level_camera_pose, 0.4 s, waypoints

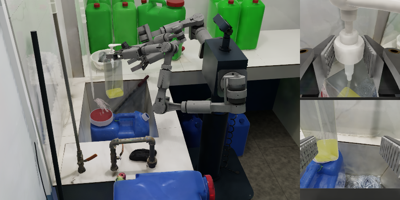R -111 855 1579, -90 38 -24, -26 0 97, 78. L -198 744 1496, -84 34 43, 47 4 88, 32. Camera 1096, 0 56 83, 100 0 0
R472714645410538476474500597078 L450686624416534543547504588032

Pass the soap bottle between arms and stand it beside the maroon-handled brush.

R472714645410538477474499597080 L452694639424532557560500580000
